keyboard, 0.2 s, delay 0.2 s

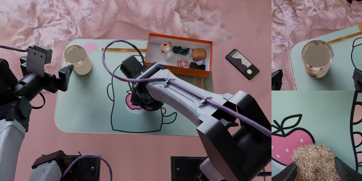R 35 688 160, 1 100 -1, 98 -1 -20, 38. L -250 549 252, 32 51 80, 93 -1 -37, 89. Camera 920, -1 96 28, 100 1 0

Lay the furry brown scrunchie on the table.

R> d1 x5
